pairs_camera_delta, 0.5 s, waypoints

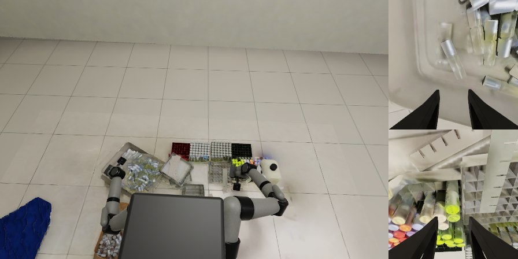R 274 298 1456, 2 34 94, -99 -14 7, 35. L -520 300 1458, -18 34 92, 86 51 -2, 33. Camera 1471, 2 -57 -82

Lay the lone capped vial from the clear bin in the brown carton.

R: position x=+0 y=+0 z=+0 grip=-1 | L: position x=-3 y=+16 z=+46 rotation rx=-0.2 ry=+0.2 rz=+0.2 grip=+1
